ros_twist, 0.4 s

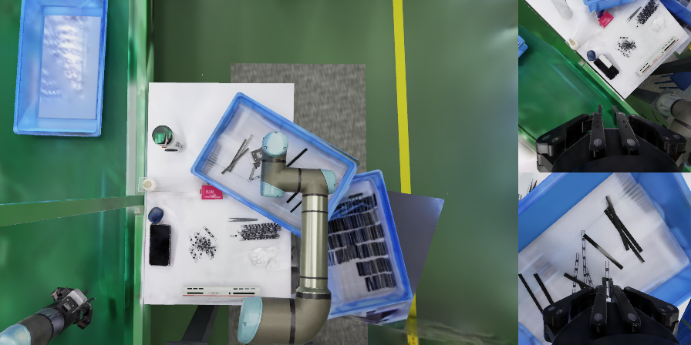R 825 -122 84, 0 0 -100, 94 35 0, 7. L 369 440 349, 0 1 -100, -72 -70 0, 23. Camera 707 -73 1323, 4 0 -100, 0 -100 0

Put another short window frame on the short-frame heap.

right_twist: {linear: {x: -0.014, y: 0.011, z: 0.025}, angular: {x: 0.00, y: 0.00, z: 0.00}}
right_gripper: {position: 0.006}
left_twist: {linear: {x: 0.000, y: 0.000, z: 0.000}, angular: {x: 0.00, y: 0.00, z: 0.00}}
left_gripper: {position: 0.023}
